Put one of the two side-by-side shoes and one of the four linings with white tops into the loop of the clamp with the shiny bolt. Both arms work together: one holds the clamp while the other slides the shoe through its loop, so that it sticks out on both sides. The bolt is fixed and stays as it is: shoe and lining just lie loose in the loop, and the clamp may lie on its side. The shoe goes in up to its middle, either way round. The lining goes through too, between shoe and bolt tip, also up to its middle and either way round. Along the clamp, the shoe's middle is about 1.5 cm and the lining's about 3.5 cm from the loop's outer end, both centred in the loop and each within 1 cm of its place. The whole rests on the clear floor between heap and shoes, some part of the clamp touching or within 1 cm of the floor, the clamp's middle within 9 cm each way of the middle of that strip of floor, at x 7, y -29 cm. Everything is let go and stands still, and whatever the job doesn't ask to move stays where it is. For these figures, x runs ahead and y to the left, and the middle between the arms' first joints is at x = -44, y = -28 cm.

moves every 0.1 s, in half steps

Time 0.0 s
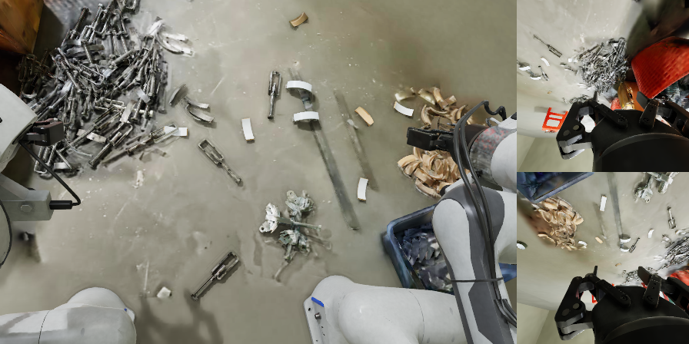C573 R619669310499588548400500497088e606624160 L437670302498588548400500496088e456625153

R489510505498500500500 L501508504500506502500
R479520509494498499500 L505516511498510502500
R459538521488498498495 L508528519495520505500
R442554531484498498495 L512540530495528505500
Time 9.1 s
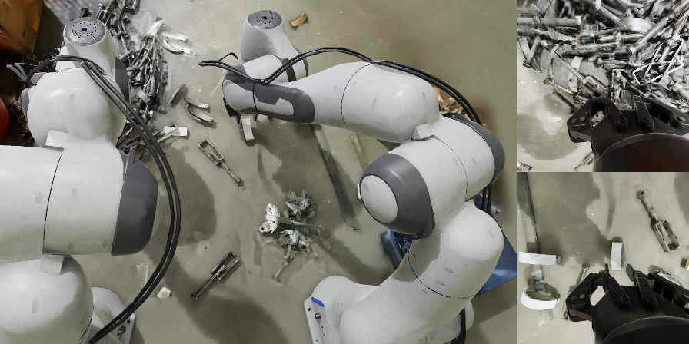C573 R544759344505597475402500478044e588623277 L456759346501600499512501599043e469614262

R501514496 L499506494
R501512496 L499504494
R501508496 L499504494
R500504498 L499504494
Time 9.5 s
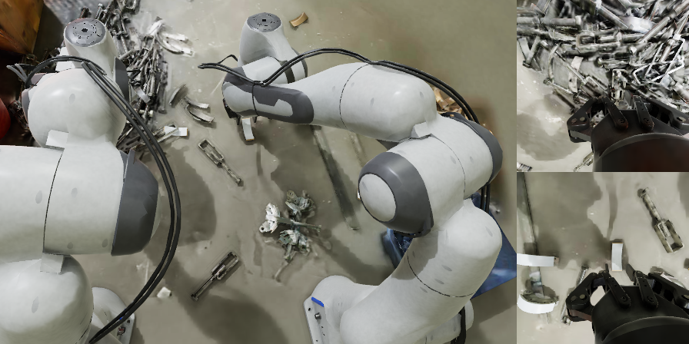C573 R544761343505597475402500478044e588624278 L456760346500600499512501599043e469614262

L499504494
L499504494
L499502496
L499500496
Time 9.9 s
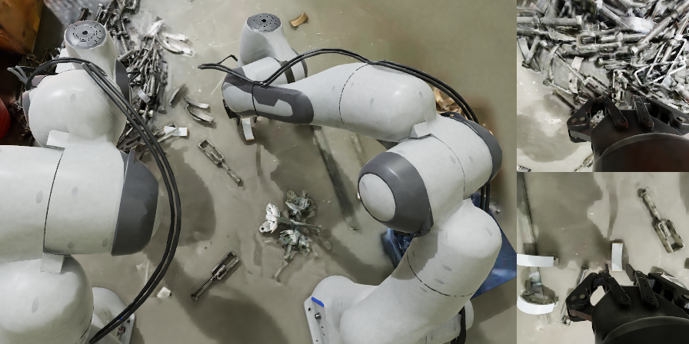C573 R544761343506597475402500479044e588624278 L456760346500600500512500599043e469614262

hold
hold
hold
R500498500500502500460 L500498498500500500460
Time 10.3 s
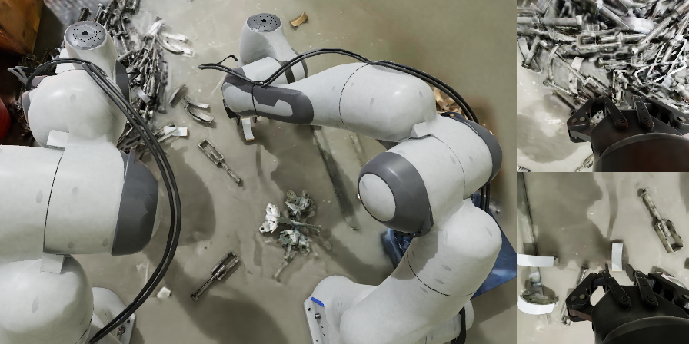C573 R544761343506597475402500479043e588624278 L456760346500600500512500599041e469614262

R500498500500502500460 L500498498500500500460
R500498500500502500460 L501498496500500500461
R500498500500500500468 L501500494500500500470
R500498500500500500478 L501500494500500500470
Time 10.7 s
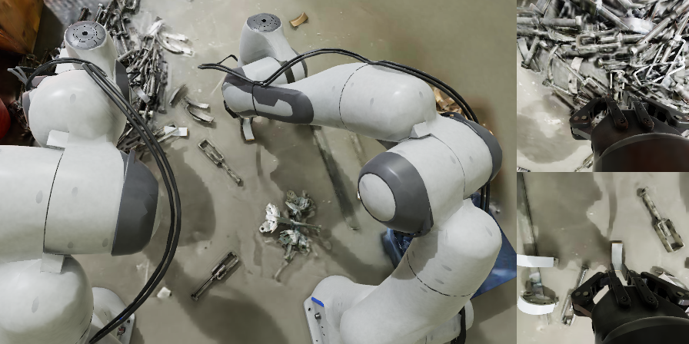C573 R544761343505597475402500479023e588624278 L456760346500600500512500599031e469614262

R500498500500500500478 L501500494500500500470
R500498500500500500478 L501500494
L501500494
L501500494
L501500494
L501500494
R500488500 L501488494
R500480500 L501476494
R500462500 L503448494498498498490
R500446498500502502490 L507420495
R503434496499506504490 L517408492495490489490
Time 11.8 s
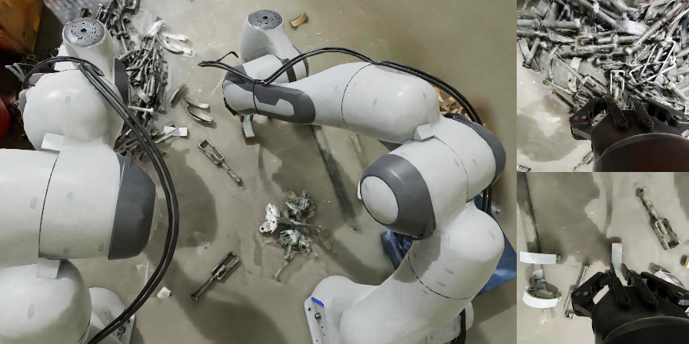C573 R543758345505597477402500480023e588622276 L457756347501600502512498599031e468613260

R505426493497508506490 L528406486490484481490
R506430489497516510490 L541420481488476470490
R510434487498520512490 L551436482485470464490
R512444487500526516490 L556448485483468457490
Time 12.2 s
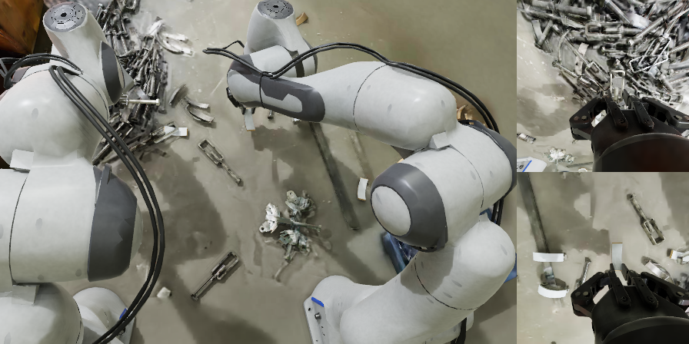C573 R543749346500598479401497486023e590618272 L462747346514599499500501600031e464609255

R514452488501532520490 L564452488484468455490
R511460491503534523490 L566454492484470455490
R509464493505536525490 L567452495484470454490
R507464495507536525490 L567450495484472454490
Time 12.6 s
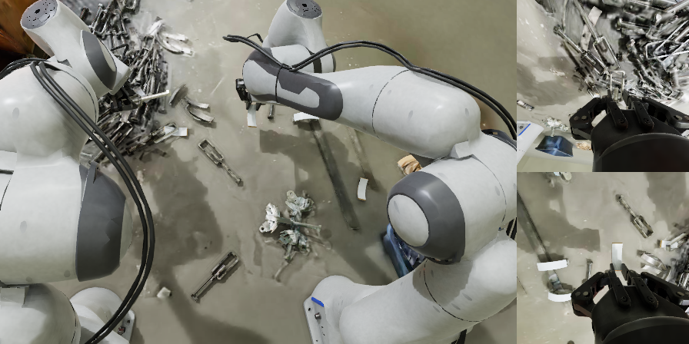C573 R545744348488598482401488503023e593614268 L470744345536593497484509598031e462608255

R505464495507536525490 L567448497486472454490
R505462495507536523490 L567446497486472454490
R504462497507536523490 L567446497486472454490
R504460497509534523490 L567446495486472452490
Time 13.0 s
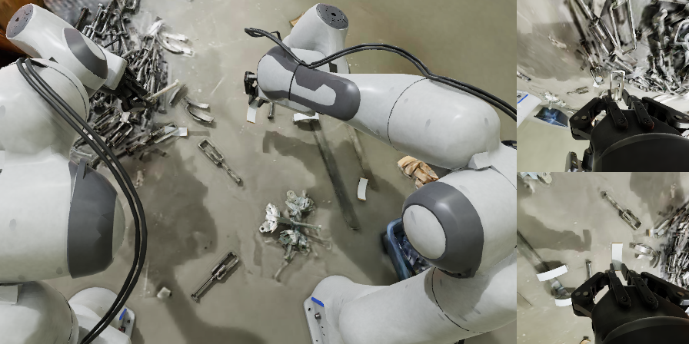C573 R546740349474596490405477520023e596610263 L479740345555583500471519594031e460608255

R504460497509534523490 L567444495486470452490
R506460497509534523490 L567446495486470452490
R508462497509532523490 L566448490486472454490
R508462499509532523490 L566450487486472454490
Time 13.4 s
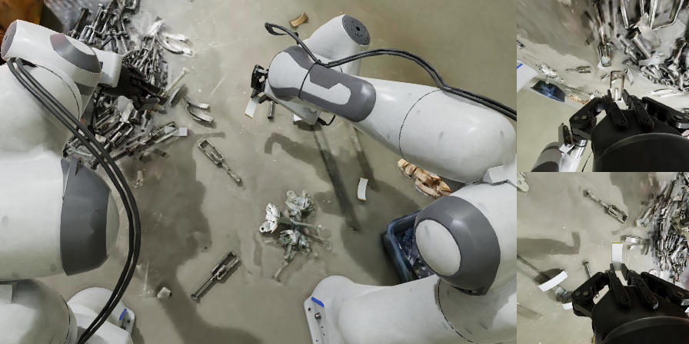C573 R547735351463593500414466537023e598607258 L488735346572569507461532587031e458608256

R508462501511530524490 L564448486486472452490
R508462501511530524490 L564448486488472452490
R508462501511530524490 L564446488488472452490
R510462501511530522490 L564446488488472452490
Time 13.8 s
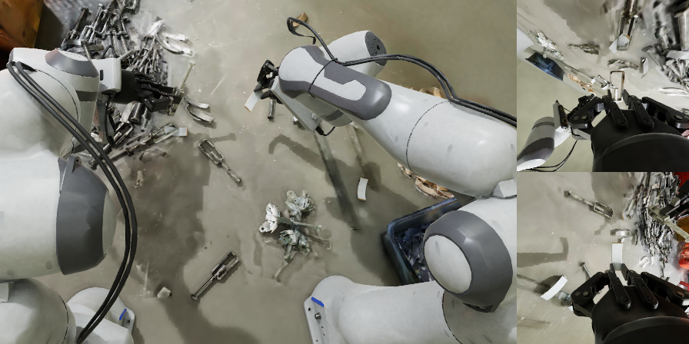C573 R548731352454588512426455551023e599604254 L497731346584552516456546577031e458608256

R510462501511528522490 L564444488488472452490
R508460503511528522490 L562442488488472452490
R508460503513528522490 L560442488488472452490
R508460503513528522490 L560442490488470452490
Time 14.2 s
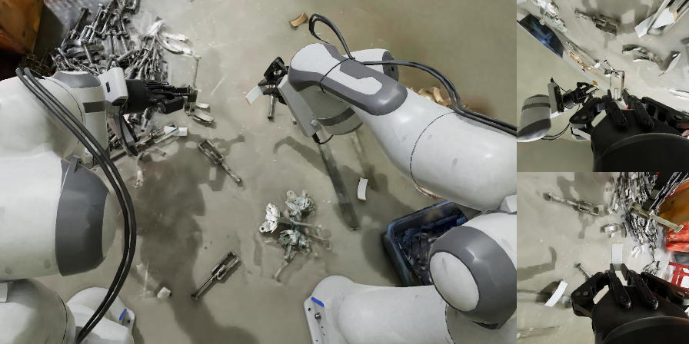C573 R549726354449582525442445560023e599603249 L506727346589535529455560567031e458608256

R506462503512528520490 L560442490490470450490
R496466497510524517490 L560440490490472450490
R487470494510518513490 L558440489490472452490
R487476492509510509490 L539450491495482465490
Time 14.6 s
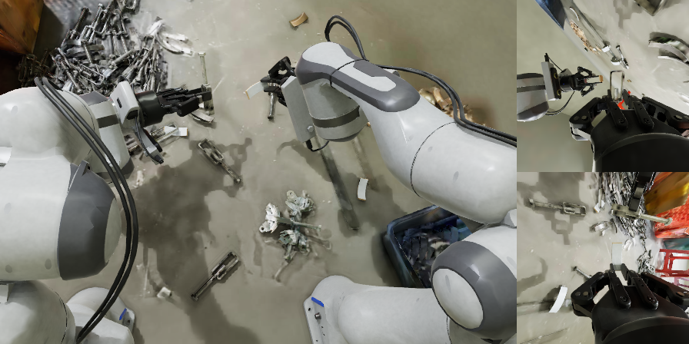C573 R549723354447577535455439566023e599601246 L515723345589518542459572556031e459608256

R479480487507506507490 L535454493496482467490
R476482487505504507490 L531452494496484467490
R474484486505502505490 L531454494496484469490
R472486484506500503490 L527460493497490475490
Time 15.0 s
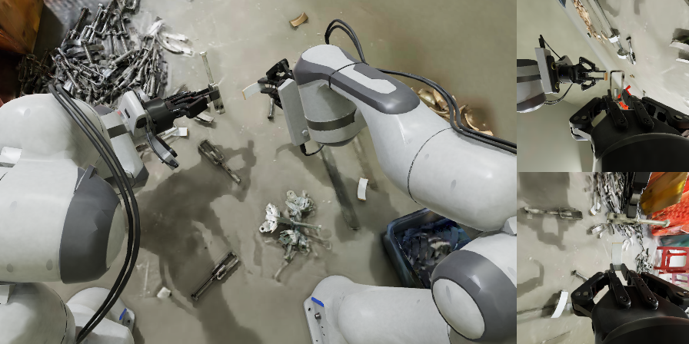C573 R547722353446575538459438567023e598601244 L519720345586508550463579550031e460609256

R472488484506498503490 L523464495499494480490
R474488484506496503490 L519466496500496482490
R474488486506496503490 L517466496500496484490
R479488491506496503490 L515470496500498486490
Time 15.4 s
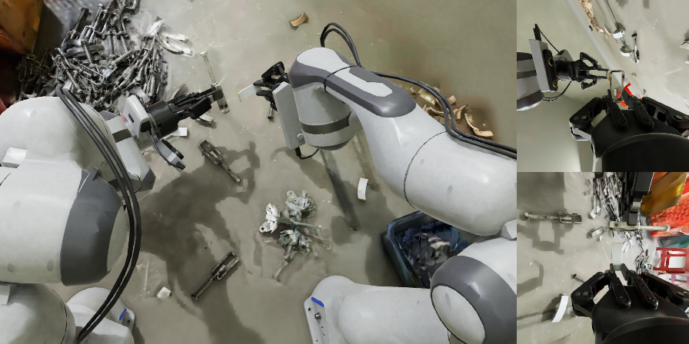C573 R544722351446575538460437567023e598601243 L520719345584504554465581548031e461609256

R479488491506496501490 L513472496502500488490
R477488489506496501490 L510472497501502490490
R479490489 L510472497501502490490
R483490492 L510474497501502490490
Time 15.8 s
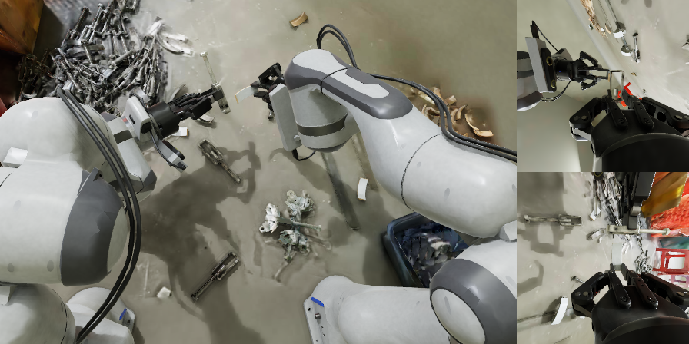C573 R543722350446575538459437566023e597601243 L521719345584504554466581547031e461609256

R487488494 L510474497501502490490
R490488497 L510474497501504492490
R490488497 L510474497501504492490
R490488497 L510474497501504492490
R490488497 L510474497501504492490
R490488497 L510474497501504492490
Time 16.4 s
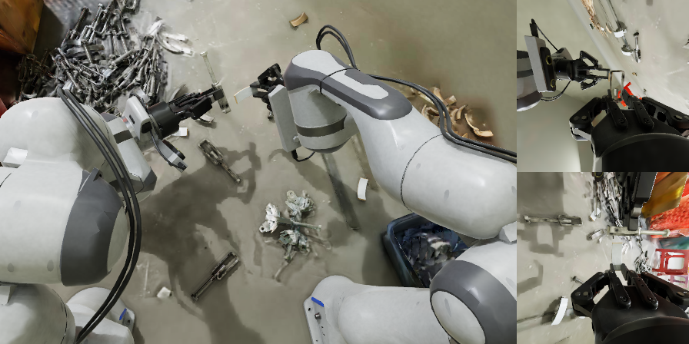C573 R542722350446575539459437566023e597601243 L521718345584503554466581548031e461609256

R490490497 L510476497501504492490
R492494497 L508482497501502494490
R496496499 L504488497
L504490497
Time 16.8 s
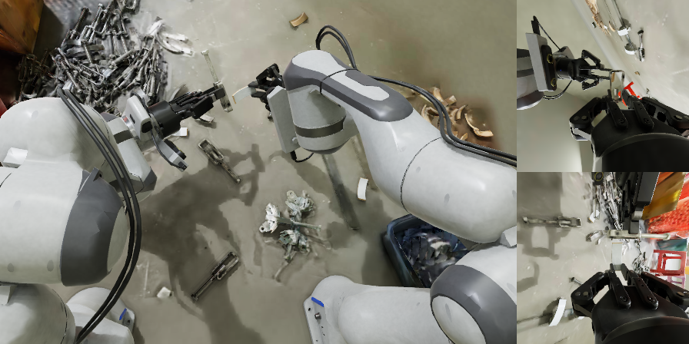C573 R541720349446574539459436564023e597600242 L522716345584501554469582548031e461609256

L503492496
L503492496
L503492496
L503492496
L503492496
L503494496
L500494498
L498496498
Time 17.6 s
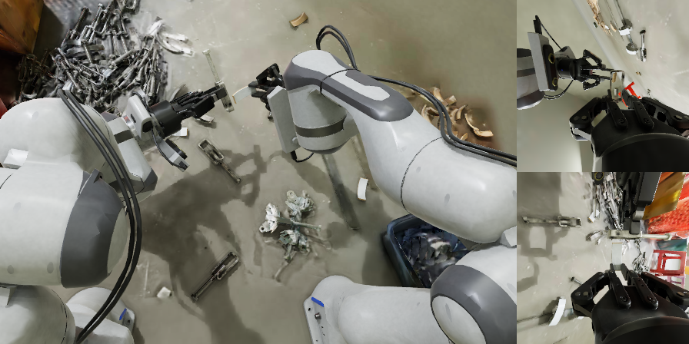C573 R541720349446574539459436564023e597600242 L522716345585500553469582549031e461608255

hold
hold
hold
hold
hold
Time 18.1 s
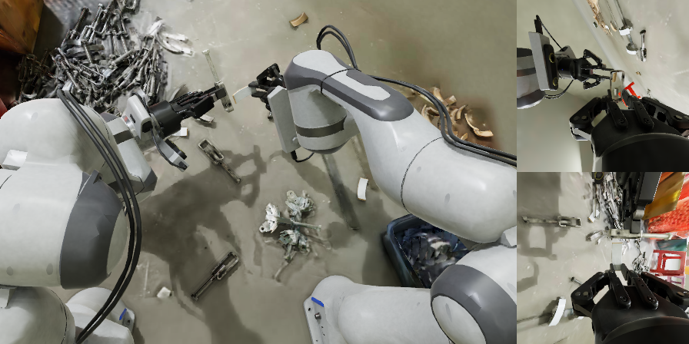C573 R541720349445574539459435564023e597600242 L522715345584500554469582548031e461608255

hold
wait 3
R494500497
R489500494
R481500489
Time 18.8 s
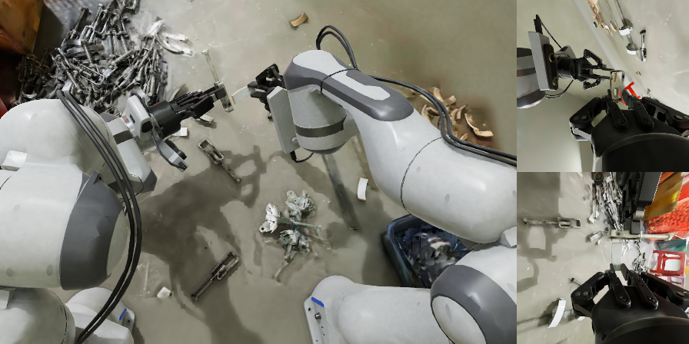C573 R541720349445574539459435564023e597600242 L522715344584500554469582548031e461608255

R478502487
R476500485
R476500485
R478498481
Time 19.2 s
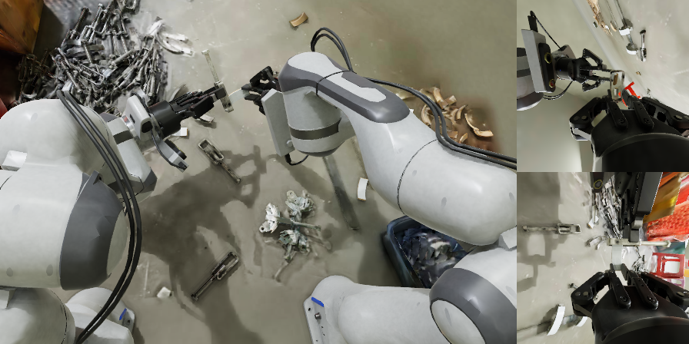C573 R536720347443573538460435564023e596600241 L522715344584500554469582548031e461608255

R481496479
R481494479
R483494478501504494490
R485496478501504494490 L500504500489500494490
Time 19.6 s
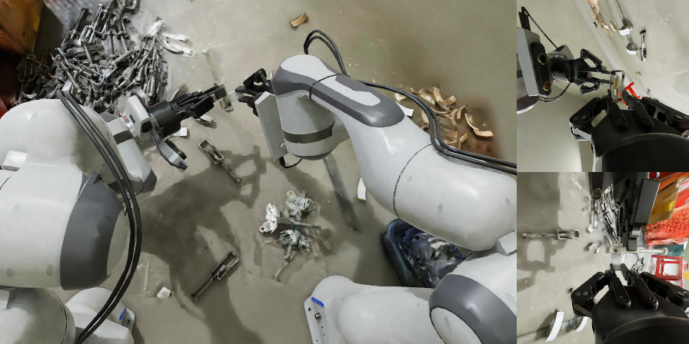C573 R533720345443573538459435564023e596600240 L522715344584500554469582548031e461608255

R487498476501504494490 L500508502479500487490
R494500481499504496490 L500512502468500480490
R500500486499504496490 L499516504461500477490
R505502491499506496490 L499518504457500474490
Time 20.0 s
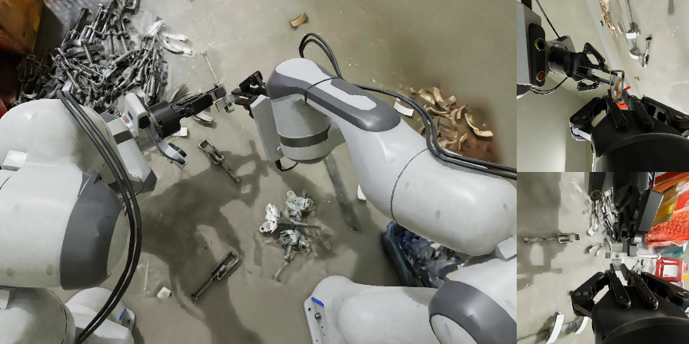C573 R531719343443573538459435563023e595600239 L522716344585500553477590537031e461608255

R505502493499506496490 L499522504455500472490
R505502493499506496490 L499524506455500472490
R505500495499506496490 L499526506456500470490
R505500495501506496490 L501524504456500470490
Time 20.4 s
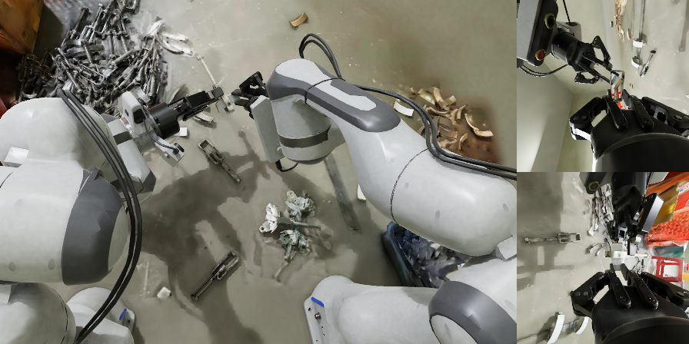C573 R531719343443573538459435564023e595600239 L521717344585501553492599511031e461609256

R505500495501506496490 L505522505454500470490
R504498497501506496490 L508522503454500470490
R504498497501504494490 L510520503456500470490
R504498497501504494490 L512518504456500470490
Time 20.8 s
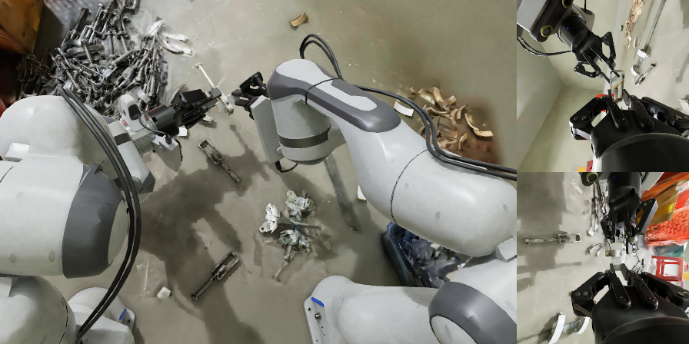C573 R531719343443573538460435564023e595600239 L521719343584501553505599490031e460610257

R504500497501504494490 L512518502456500470490
R503500496501504494490 L512516504456500470490
R503500496501504494490 L510514503456500470490
R503500496501504494490 L510514503456500470490
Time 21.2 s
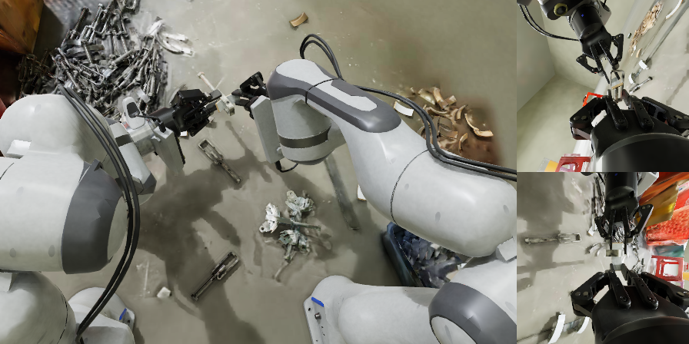C573 R531719343443573538460435564023e595600239 L522721342585501553521591464031e460610259

R503500496501504496490 L510512501456498470490
R503500496 L512512502456498470490
R503500496 L512510502456498470490
R503500496 L510510501459498472490
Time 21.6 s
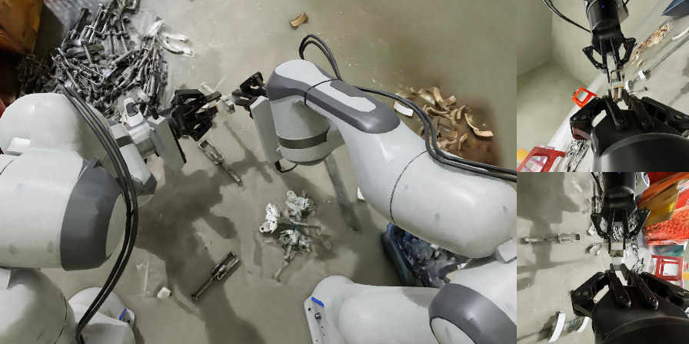C573 R531719343444573539459435564023e595600239 L523722341585501553534576445031e460611259

R503502496 L510508501461498475490
R503502496 L508508501474498482490
L508506503485498490490
L507506505495498495490
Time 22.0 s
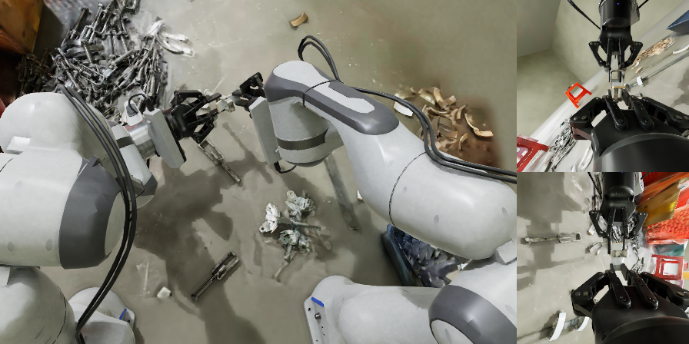C573 R531719342444573539459435564023e595600239 L523722341585500552540565435031e460611260

L507506505
L505506505
L505504507
L505504507
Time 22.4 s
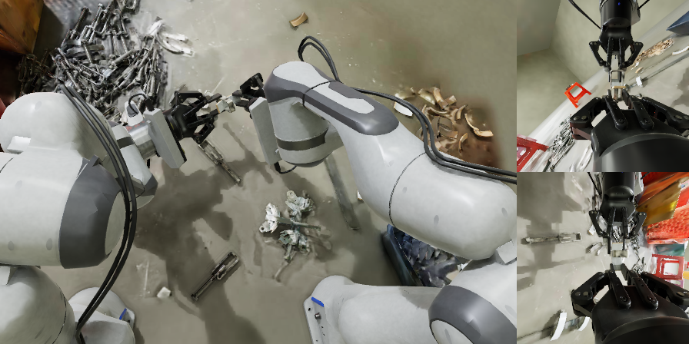C573 R531719342445573539459435564023e595600238 L523722341585501552540564435031e460611260

L505504507
L505504507
L505504507
L505504507
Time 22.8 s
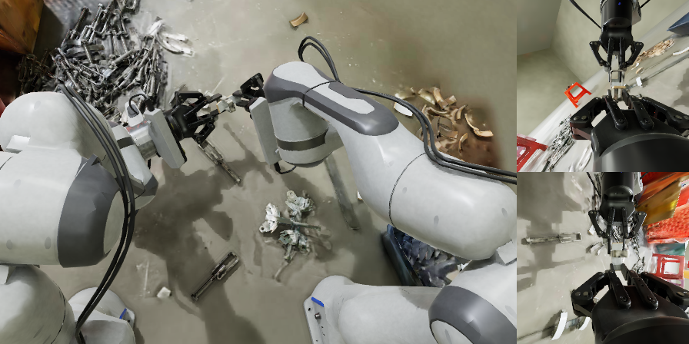C573 R532719342445574539460435565023e595600238 L524722341585500553541564434031e459611260

L503504506
L501502506
L501502506
L501502506
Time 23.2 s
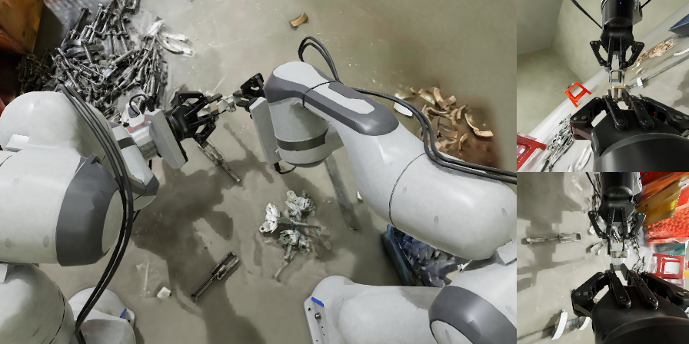C573 R532719342445574539460435565023e595600238 L524722341585500553541563434031e459611260

R496500499 L501502506
R494500497 L501502506
R494500497 L501502506
R496500497 L501504506
R496500499500500500520 L499504506
R498500500500500500520 L497504504
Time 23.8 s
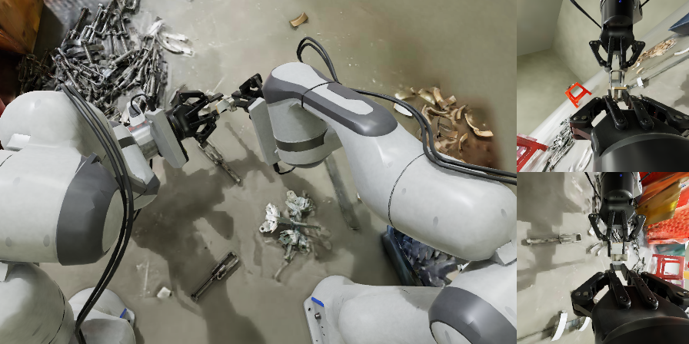C573 R531719342445574539460435565023e595600238 L524722341585500553541564435031e459612261

R500500500500500500520 L497504504
R500500502500500500512 L496504501
L496504501
L496504499
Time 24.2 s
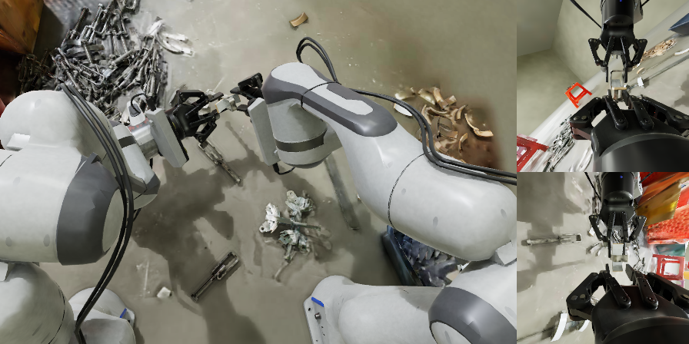C573 R531719342445574539460435565042e595600238 L524722341585499553541564435031e459612261

L496504499
L496504499
L496504499
L496504499
L496504499
L496504499
R509500507 L496504499
R517500512 L498504500
R533500523
R546500530
R566506533492502501500
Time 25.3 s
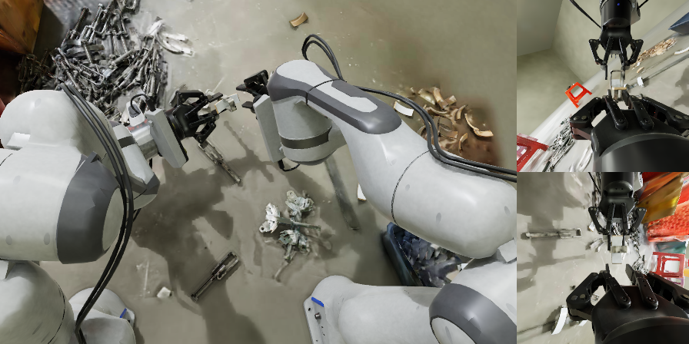C573 R535719345446574540460436565042e596600239 L524723341585500553541564435031e459612261

R577512528485502504500
R586520517477506505500
R592528508471508506500
R587530501469508506500
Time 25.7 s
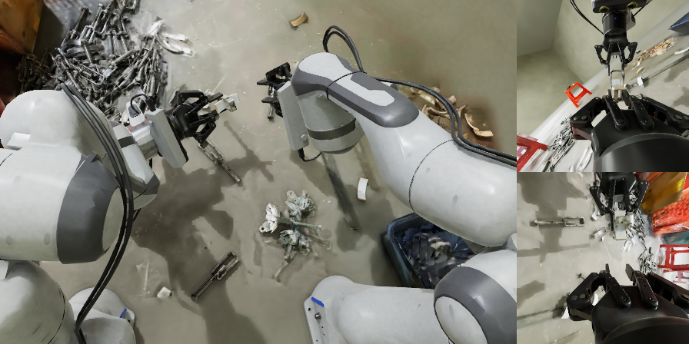C573 R549721349447577535463442573042e598600240 L524723341585500553541564435031e459612261

R585530497467510506500 L500500502500502502490
R585532497467510508500 L500500502502504502490
R581532497467510508500 L502500502504506503490
R583534499467510508500 L503500504508512503490
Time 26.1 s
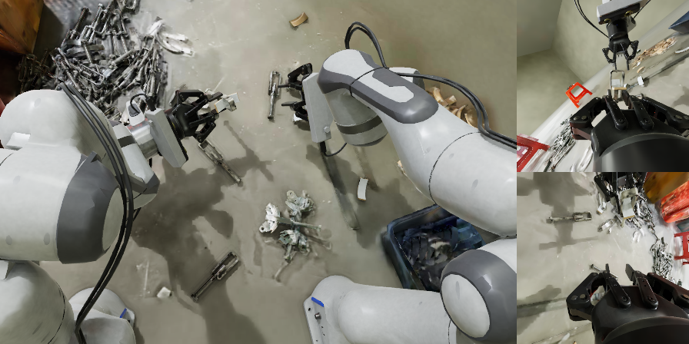C573 R560725349447580527469452582042e601600242 L524722342585500553541565436031e459612261

R584534503465510507500 L505500505510518503490
R580532508467510508500 L505502505510520503490
R581530515467510508500 L505502507512522504490
R583532517467510508500 L505502505514524502490
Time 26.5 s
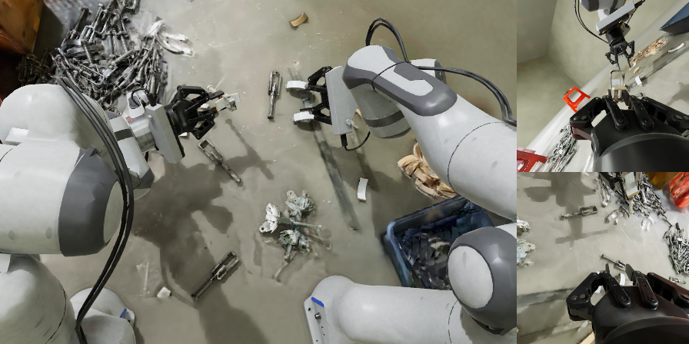C573 R575729348447583516476467591042e606601246 L525723343589500546533569436031e458613263

R581532517467510508500 L505502505514524502490
R583532517467512508500 L505500505514526500490
R586534517464512509500 L507498505516526498490
R583532517467510508500 L505498505514526498490
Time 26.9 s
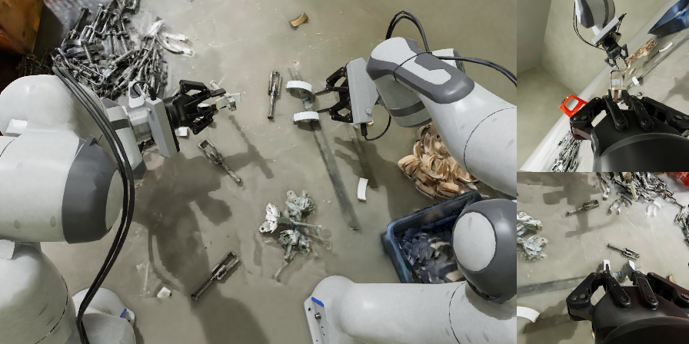C573 R588733349446584507484482597042e610604252 L525723344593500536524574438031e458616266

R583538517467510508500 L505498505516528498490
R577542516469508508500 L506498503516528500490
R565540515473508509500 L506498503514526498490
R539546513479504507500 L506498501512524498490
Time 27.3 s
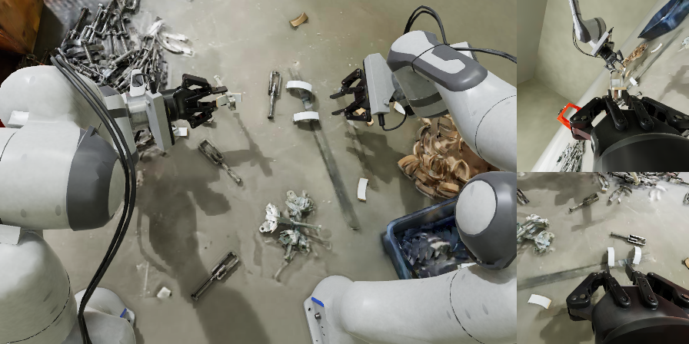C573 R600738350445583499490495599042e615607259 L526723345597500526516579441031e458618269

R517548510485502504500 L504498501512524498490
R503546508491498505500 L504498499510522497490
R497540506494498503500 L502496498508520497490
R497530508 L501496496506518497490
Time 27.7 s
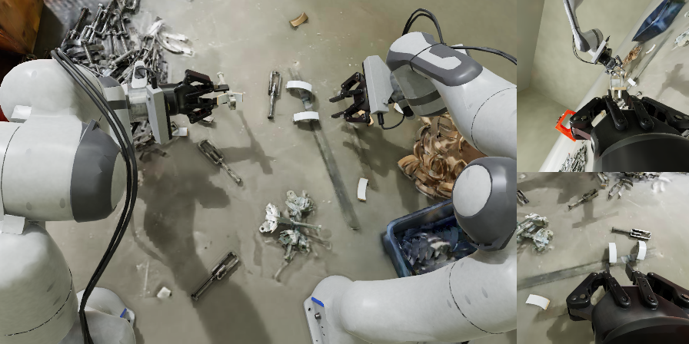C573 R601743350444582496491499600042e616610264 L527723346598501519510582444031e458620271

R497526508 L501496494506518497490
R497524510 L501496494506518497490
R495526509 L501496494508520497490
R494528511 L501496494508520497490
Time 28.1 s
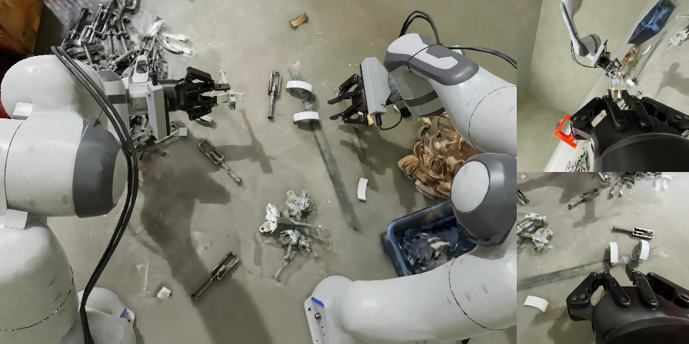C573 R600746349443582494491500600042e617612266 L527723347599502513506584447031e458622273

R496526512 L501496494506518497490
R496522512 L501496494504516497490
R498516512 L501496492504516497490
R498512514 L499496492504514497490
